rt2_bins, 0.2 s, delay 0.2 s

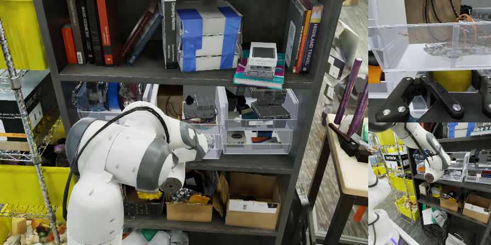R 660 -74 488, 97 14 -18, 13 -99 -5, 64. Camera -408 -273 1285, 82 12 -56, 15 -99 0

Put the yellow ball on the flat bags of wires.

0 128 128 128 128 128 128 183
